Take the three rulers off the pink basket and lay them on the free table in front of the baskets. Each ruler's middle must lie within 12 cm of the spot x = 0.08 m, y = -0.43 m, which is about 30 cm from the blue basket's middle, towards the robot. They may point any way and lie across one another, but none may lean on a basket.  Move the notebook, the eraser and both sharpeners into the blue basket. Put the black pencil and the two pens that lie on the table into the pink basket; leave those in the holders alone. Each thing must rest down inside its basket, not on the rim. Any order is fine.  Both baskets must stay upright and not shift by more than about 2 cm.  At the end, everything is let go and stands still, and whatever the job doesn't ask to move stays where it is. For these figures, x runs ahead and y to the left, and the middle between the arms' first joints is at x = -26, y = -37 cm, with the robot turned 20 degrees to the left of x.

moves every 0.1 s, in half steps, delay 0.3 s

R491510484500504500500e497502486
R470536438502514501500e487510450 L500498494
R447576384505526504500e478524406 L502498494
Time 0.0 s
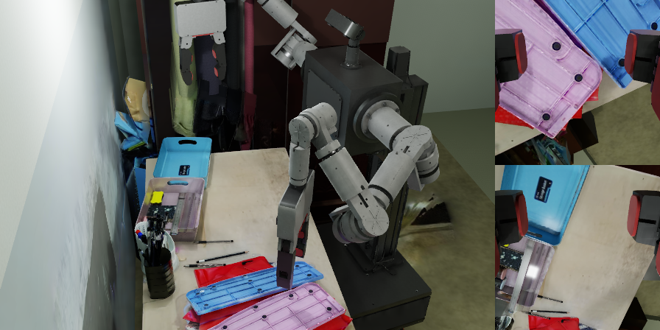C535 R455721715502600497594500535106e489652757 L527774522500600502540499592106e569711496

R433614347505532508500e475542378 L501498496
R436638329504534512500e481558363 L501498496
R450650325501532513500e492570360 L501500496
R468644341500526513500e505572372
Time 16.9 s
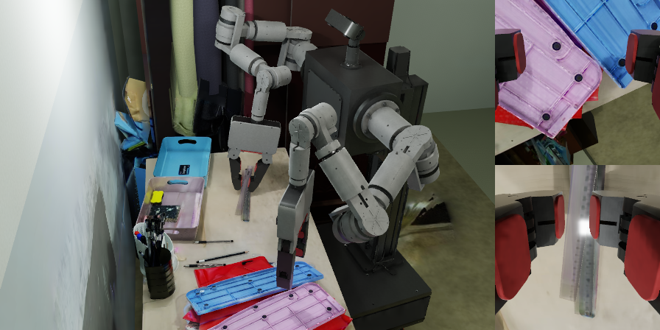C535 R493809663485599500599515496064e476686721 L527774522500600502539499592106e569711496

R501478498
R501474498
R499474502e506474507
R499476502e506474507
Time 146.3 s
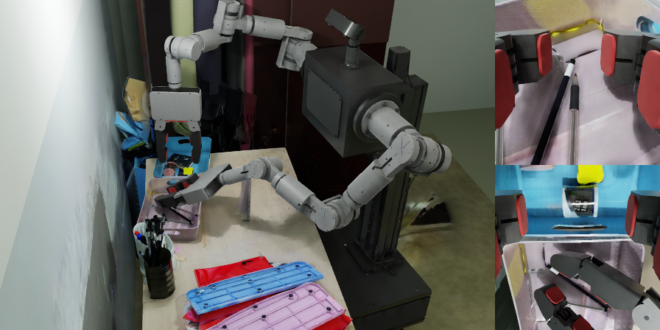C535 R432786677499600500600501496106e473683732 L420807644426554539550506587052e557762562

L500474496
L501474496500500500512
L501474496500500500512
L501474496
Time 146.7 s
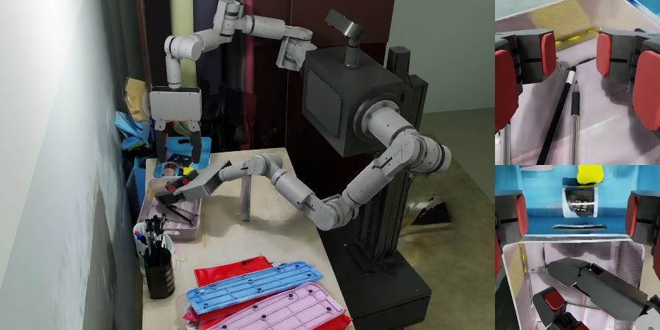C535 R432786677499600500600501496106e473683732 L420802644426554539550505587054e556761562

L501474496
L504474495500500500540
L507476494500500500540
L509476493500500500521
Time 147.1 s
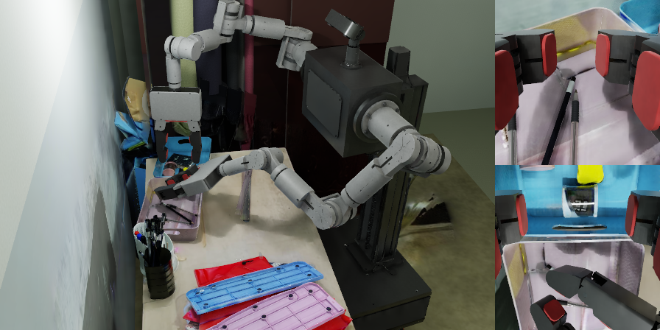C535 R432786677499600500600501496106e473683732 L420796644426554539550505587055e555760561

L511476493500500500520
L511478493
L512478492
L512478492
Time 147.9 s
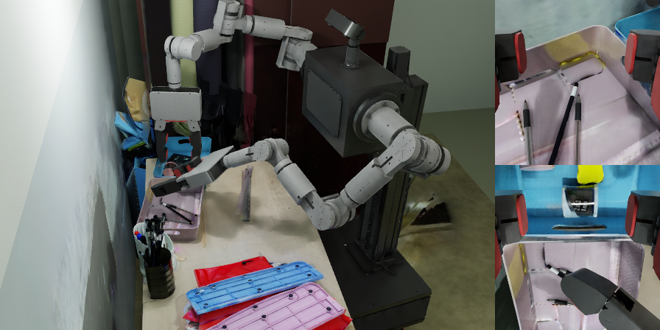C535 R432786677499600500600501496106e473683732 L424786641426554539550505587106e553758558

L512478492
L506486496
L501496498
hold
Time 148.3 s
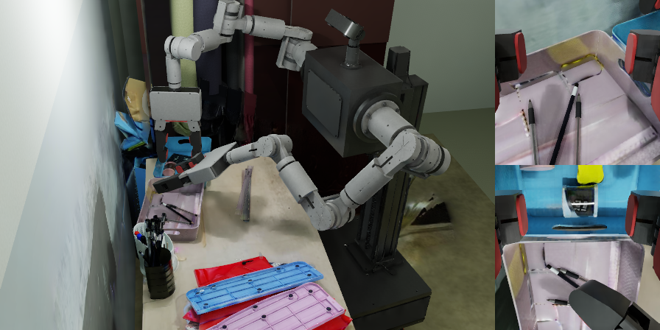C535 R432786677499600500600501496106e473683732 L427782639426554539550506587106e553758557

hold
hold
hold
hold
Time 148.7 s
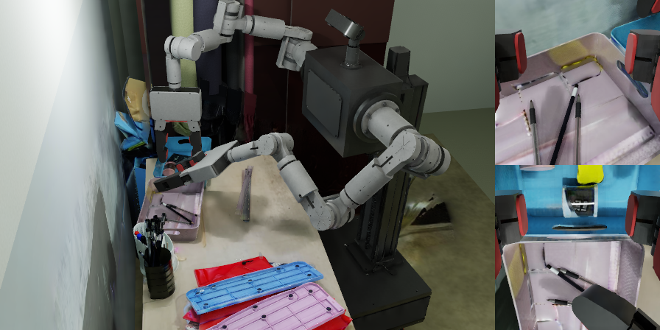C535 R432786677499600500600501496106e473683732 L427780639426554539550506587106e553758557

hold
hold
hold
hold
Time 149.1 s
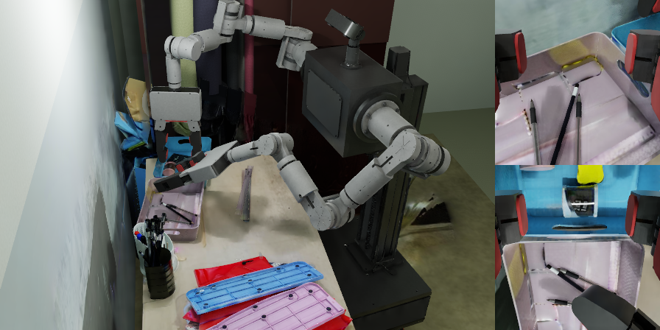C535 R432786677499600500600501496106e473683732 L427780639426554539550506587106e553758557

hold
hold
hold
hold
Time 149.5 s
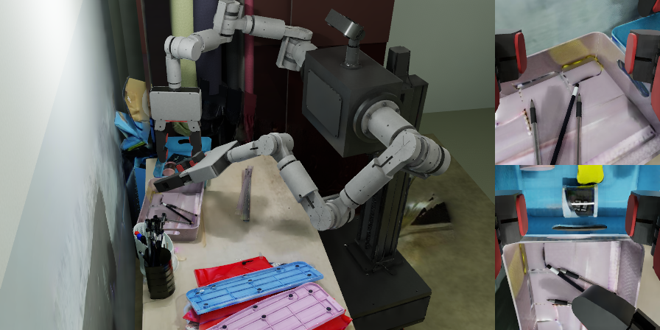C535 R432786677499600500600501496106e473683732 L427780639426554539550506587106e553758557

done
